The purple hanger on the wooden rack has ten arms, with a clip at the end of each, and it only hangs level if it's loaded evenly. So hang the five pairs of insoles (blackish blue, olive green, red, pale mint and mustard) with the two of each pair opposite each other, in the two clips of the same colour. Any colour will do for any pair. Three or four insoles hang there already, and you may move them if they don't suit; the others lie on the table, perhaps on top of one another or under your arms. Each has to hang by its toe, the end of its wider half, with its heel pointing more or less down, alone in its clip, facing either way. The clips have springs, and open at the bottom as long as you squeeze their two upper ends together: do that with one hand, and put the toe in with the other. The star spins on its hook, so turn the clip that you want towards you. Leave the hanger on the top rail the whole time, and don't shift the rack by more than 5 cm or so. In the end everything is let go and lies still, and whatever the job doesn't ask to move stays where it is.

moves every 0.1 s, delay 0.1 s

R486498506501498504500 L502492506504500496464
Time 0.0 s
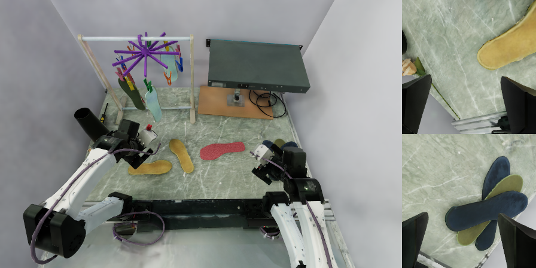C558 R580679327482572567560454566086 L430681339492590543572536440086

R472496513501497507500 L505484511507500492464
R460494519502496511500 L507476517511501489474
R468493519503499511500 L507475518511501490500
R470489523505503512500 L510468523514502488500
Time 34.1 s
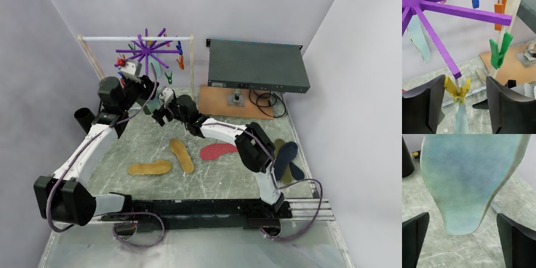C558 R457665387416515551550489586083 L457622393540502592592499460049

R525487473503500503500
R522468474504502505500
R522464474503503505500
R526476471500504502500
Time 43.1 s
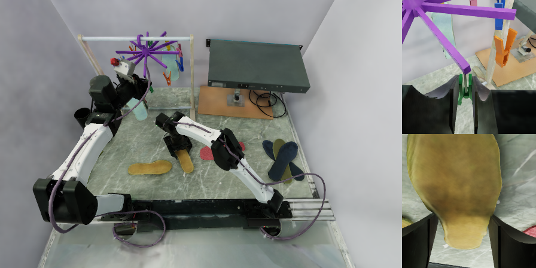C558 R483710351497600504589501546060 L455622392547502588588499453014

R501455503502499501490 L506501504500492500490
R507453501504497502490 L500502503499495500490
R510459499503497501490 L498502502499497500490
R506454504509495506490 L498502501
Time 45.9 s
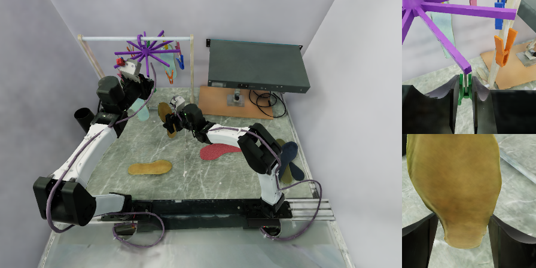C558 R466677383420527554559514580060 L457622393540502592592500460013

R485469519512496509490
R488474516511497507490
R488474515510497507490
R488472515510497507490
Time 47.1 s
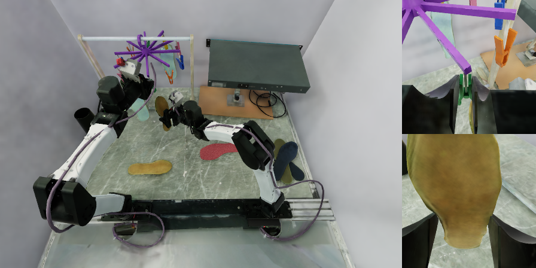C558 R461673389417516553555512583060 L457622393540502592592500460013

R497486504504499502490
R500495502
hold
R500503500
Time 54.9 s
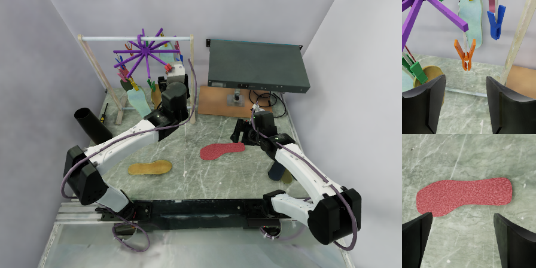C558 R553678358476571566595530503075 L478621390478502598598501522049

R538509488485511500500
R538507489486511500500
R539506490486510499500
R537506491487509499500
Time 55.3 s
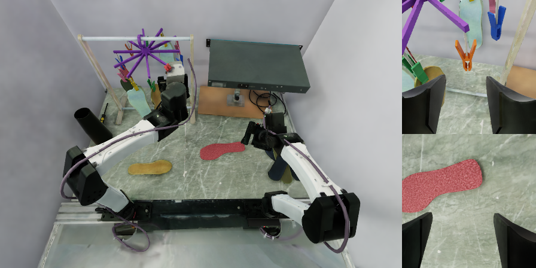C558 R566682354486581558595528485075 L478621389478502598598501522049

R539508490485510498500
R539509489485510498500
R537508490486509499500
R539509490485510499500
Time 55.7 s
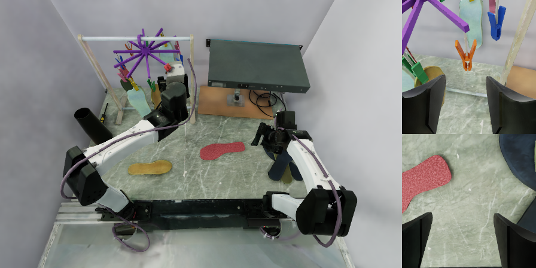C558 R578684350495587548593522470075 L478621389478502598598501522049

R541510490485510498500
R538510491486510498500
R539513490486510498500
R538514490486510498500
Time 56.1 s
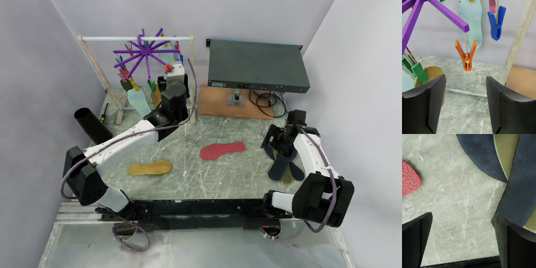C558 R589688347501593537588517456075 L478621389478502598598501522049

R537515491486510498500
R527510494489507498500
R522509495491506498500
R519507496492505498500
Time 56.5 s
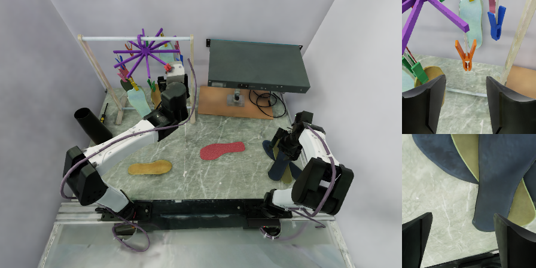C558 R598693345505596526584510447075 L478621389478502598598501522049

R520508497492506499500
R519509497493506499500
R517507497494505499500
R515505498495504499500
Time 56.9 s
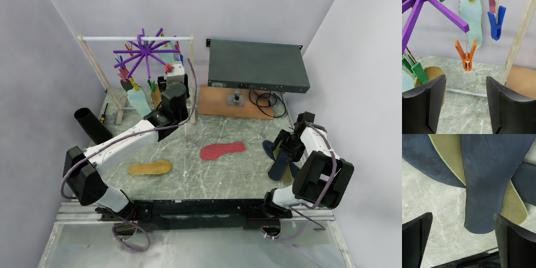C558 R603695344507598520582505443075 L478621389478502598598501522049

R514505499495504499500
R514505500495504499500
R514505500495504499500
R513503500496504499500
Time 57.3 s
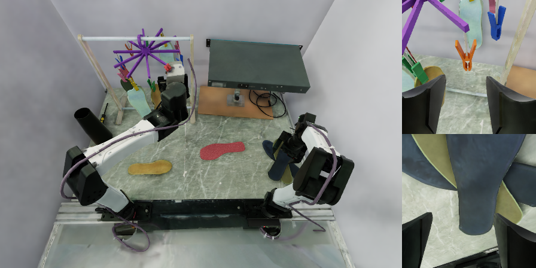C558 R605697343508598516580503441075 L478621389478502598598501522049

R511502501497503499500
R509500502498502500500
R507500502
R507500503
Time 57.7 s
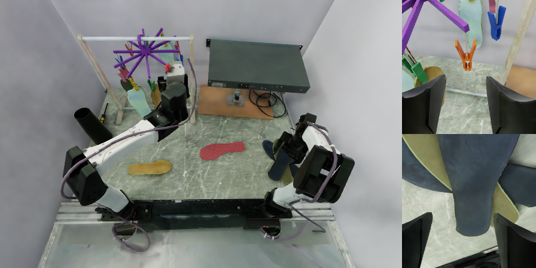C558 R606698342509599514579501439075 L478621389478502598598501522049

R506500502
R505500502
R502500500
hold
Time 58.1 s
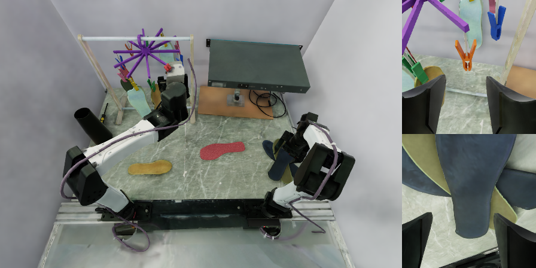C558 R608698343510599514579501438075 L478621389478502598598501522049

R499500497
R499500497
R500500498
hold
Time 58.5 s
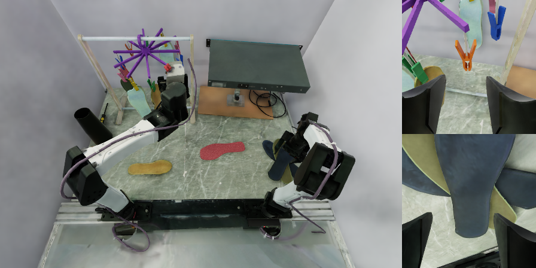C558 R608698343509599513579501438075 L478621389478502598598501522049

hold
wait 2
R499513494500498500500 L497501512500499500500
R498523489500496500500 L494502521
R497526487500496500500 L494503524500498500500
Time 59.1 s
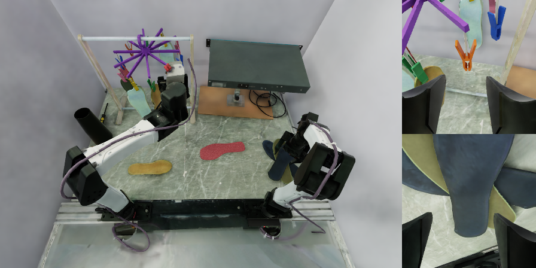C558 R608698342509599513579501439075 L478621390478502598598501522049

R497527489500496500500 L494503529
R499522497502497499500 L497503528
R500520501503498499500 L498501527
R499518500 L499499522
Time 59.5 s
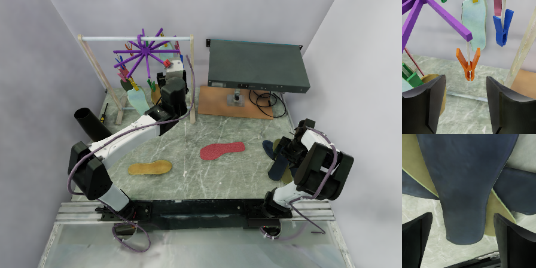C558 R607704339509599511581500441075 L476622395476502597597502524049

R499515499 L499499519
R499511499 L500498517
R498510498 L500498517
R497511497 L499499518
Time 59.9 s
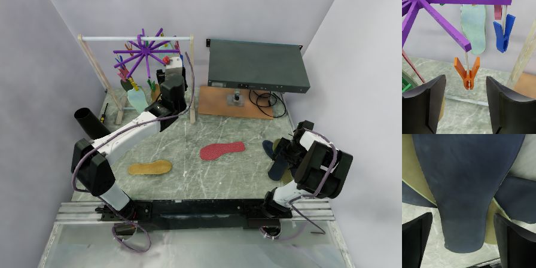C558 R608707339509599513581500442075 L475622400476502597597502524049

R497511496 L498500518
R497511497 L498501517
R497510497 L499501515
R497509497 L500500512
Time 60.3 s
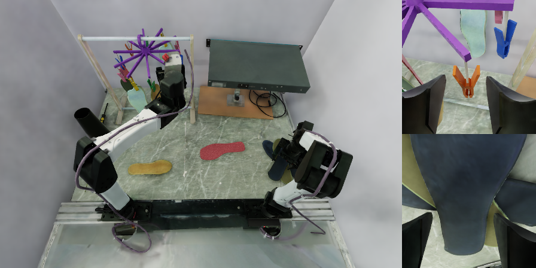C558 R608708339510599513581500442075 L474622403476502597597501524049

R497509497 L501500509
R497509497 L500500508
R497509497 L500500508
R497509497 L500500508
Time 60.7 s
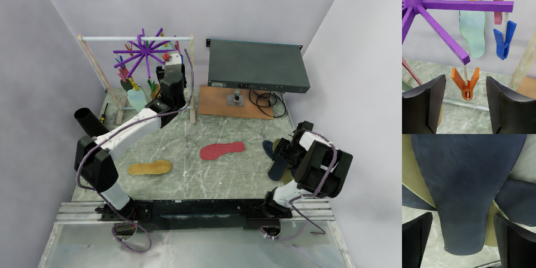C558 R608708339510599513581500442075 L474622403477502597597501523049

R497508497 L500501507
R497508497 L499501504
R497508497
R497508497
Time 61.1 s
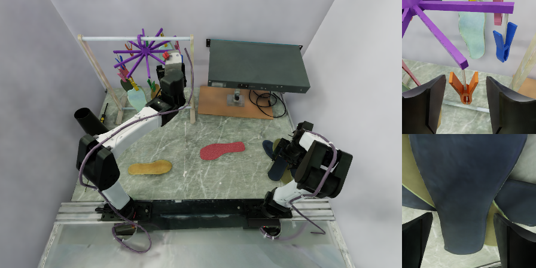C558 R608709339510599513581500442075 L474622405477502597597501523049

R497507497 L500498500
R497507497
R497507497
R497507497
R497507497
R497507497
R497504497500500501460 L499499501500499500460
R497500497500500501460 L498498501500499500460
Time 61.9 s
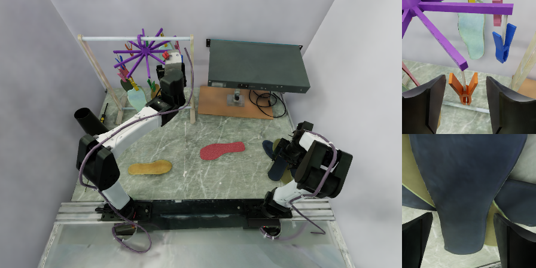C558 R608709339511599513581499442070 L474622405477502597597501523044

R495500499501500502460 L498499501500499500462
R494501499501500502460 L499502500499500501486
R494501499501500502460 L498502500499499501486
R494500499501500502460 L498502500499499501486
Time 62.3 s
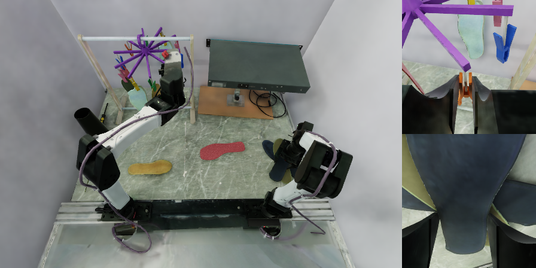C558 R609709339511599512581498442058 L474621406477501597597500523014

R486488500 L494501495499505501490
R477476502 L490501489499511501490
R474470502 L488501486499514501490
R467463505503500502490 L487497481500518500490
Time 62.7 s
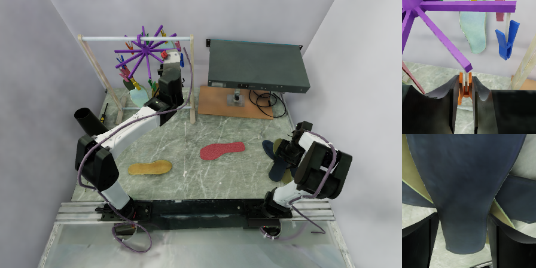C558 R606707338511599512582498443058 L473622405481502598598501519014

R467458509505500502490 L487495480500519500490
R467459509505500502490 L487494481501518500490
R462463509508497502490 L487494481501518500490
R458468509510495503490 L487493482501519499490
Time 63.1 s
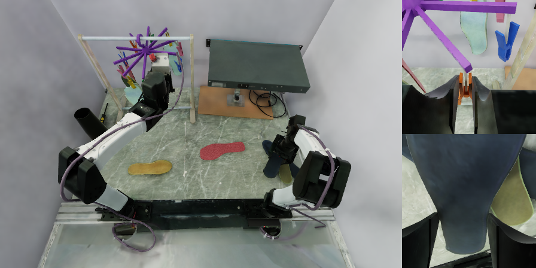C558 R597698341509598516584501446058 L469622401498503600600501502014

R455472508512494503490 L488493483501519499490
R454475509513493504490 L487492483502519499490
R453478508514492505490 L486492482502520499490
R457483507512492505490 L488492482502519499490
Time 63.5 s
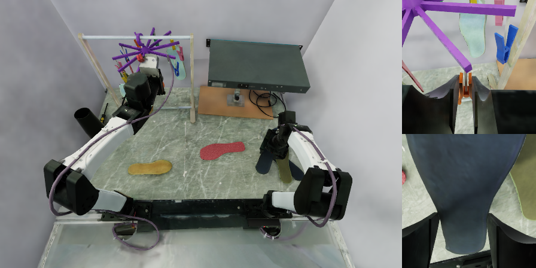C558 R585691344506596528590508456058 L464621398514505599599500486014

R456484508514492505490 L487491483502520499490
R455483512515492505490 L487490483503520499490
R457483513516492504490 L489491484503519499490
R457482515517492504490 L495492485503514499490
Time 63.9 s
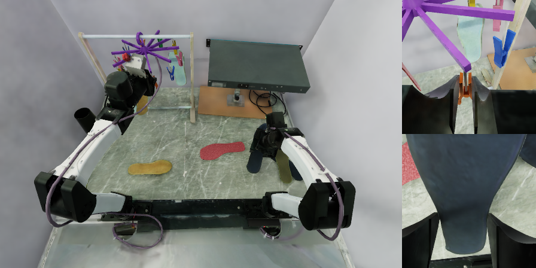C558 R571688345498592538594515469058 L458620395531505595595499469013

R457481516518492504490 L502492487504509500490
R460482516517493504490 L505493489504506500490
R459481517518493504490 L504493491504503500490
R458480518519493505490 L502494492504502500490
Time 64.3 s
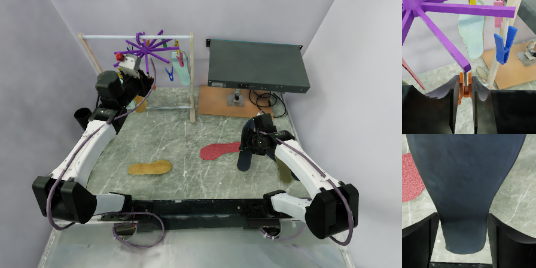C558 R559685348490587548596520483058 L457620394539505592592498461013

R460481517519493505490 L500494493504501500490
R457480518520492505490 L499494495503500500490
R456478520521492505490 L499493498503500500490
R458478520520493506490 L499493501503499500490
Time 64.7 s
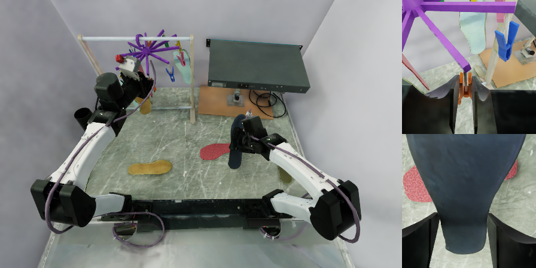C558 R547684350482580557597524498058 L457620392541505591591498460013

R456479520520492506490 L499493501503500500490
R455482521519492506490 L499493501503500500490
R457484519518492505490 L500493501503500500490
R454483519519491506490 L499494501503499500490
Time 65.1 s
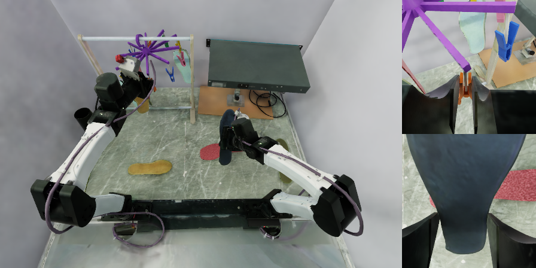C558 R534681353472570565596526512058 L457620392541505591591498459013

R453481519521490506490 L499494501
R455481518520490506490 L499494501
R453481518521489506490 L500494500
R451480519521489506490 L500494500
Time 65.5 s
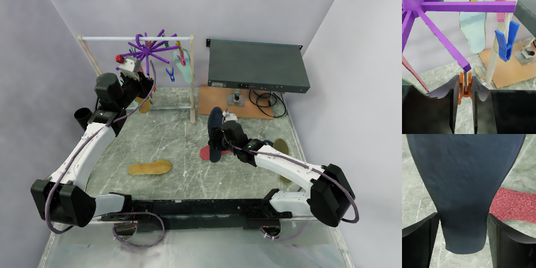C558 R522681356463561570593526526058 L457620392541504591591498459013

R454479518520489506490 L500496500
R451479517521488506490 L500497500
R449476518522488507490 L500498500
R450474516521488508490
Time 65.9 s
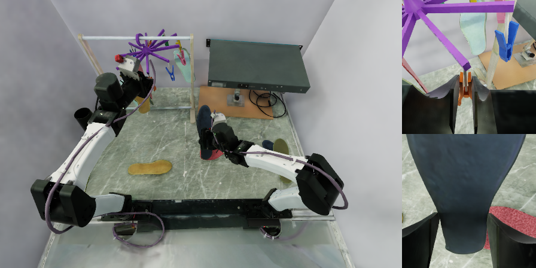C558 R510682360454552572589523540058 L457619392541503591591498459013

R448473516522488509490
R445468517523487510490
R446465516522487511490
R441463515523485512490
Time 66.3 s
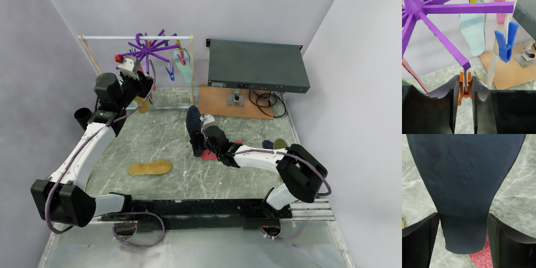C558 R501685362447544572584518551058 L457619392540503591592499460013

R439459515524484512490
R442459514523485512490
R442461517523485512490
R443461520523484512490 L501503500
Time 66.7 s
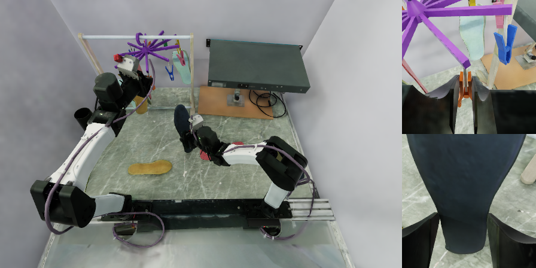C558 R487686367436532570576511564058 L457617392540501592592500460013

R450462519521486512490 L501504500
R454464522520485511490 L501504500
R460464525520486511490 L500504500
R467464522517488511490 L500504500
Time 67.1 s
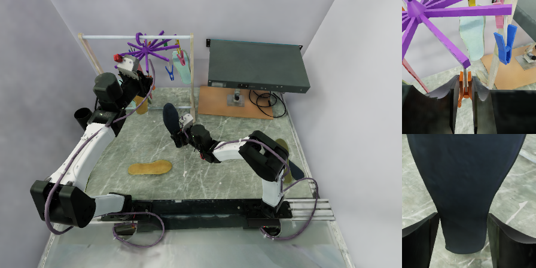C558 R476686371428523565568506573058 L457617392540501592592500460013

R474467524516490510490 L501504500
R479468521515491509490 L502504500
R477468522515491509490 L501504500
R481469516512493508490 L500504500
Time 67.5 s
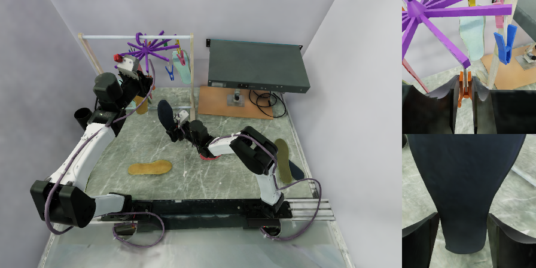C558 R468685379421513559560500580058 L457617392540501592592500460013

R483471513511493507490 L500504500
R485471511510494507490 L501504500
R485471512510494508490 L501503500
R486473513510495507490 L501503500
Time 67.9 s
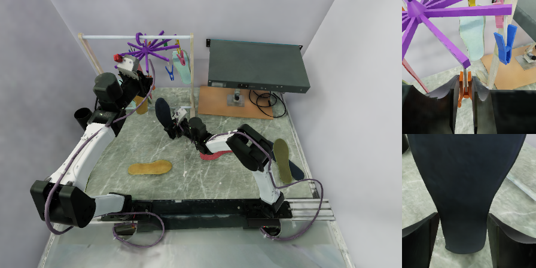C558 R465685382418510556556497583058 L457617392540501592592500460013

R488474512509495507490 L501503500
R487473512510495507490 L501503500
R487472511510496507490 L501503500
R488472509509496507490 L500503500
